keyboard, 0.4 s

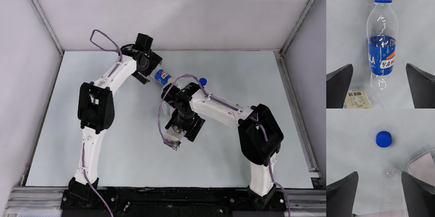R 88 869 451, 1 100 -1, -86 1 51, 68. L -64 858 718, 7 83 56, 60 -48 64, 80. Camera 959, -1 86 52, 100 2 0

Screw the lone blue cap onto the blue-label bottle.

R> f27 s3 L> d27 f20 s3 k5 e5 l5
